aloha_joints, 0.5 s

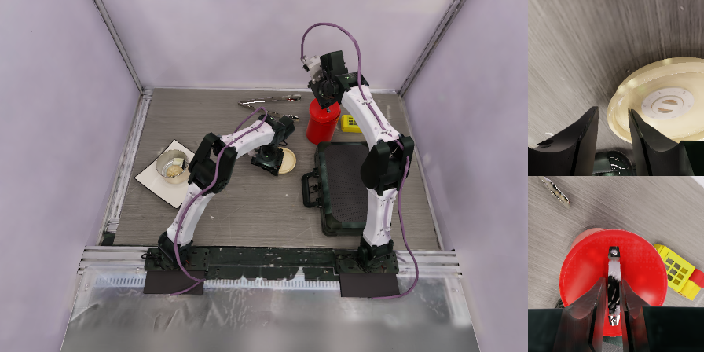R joints 18 120 119 -48 6 -20, 513 -173 203, 64 11 -76, 48 -83 28, 11. L joints -41 134 109 -67 -4 -114, 334 -11 24, 2 7 -100, 96 -29 0, 26. Camera -198 39 981, 47 -1 -88, 1 -100 1
[-0.714, 2.340, 1.906, -1.161, -0.067, -1.986, 0.29, 0.308, 2.094, 2.069, -0.846, 0.100, -0.344, 0.13]

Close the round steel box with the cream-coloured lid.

[-0.714, 2.338, 1.905, -1.170, -0.061, -1.982, 0.30, 0.309, 2.090, 2.071, -0.844, 0.103, -0.343, 0.00]
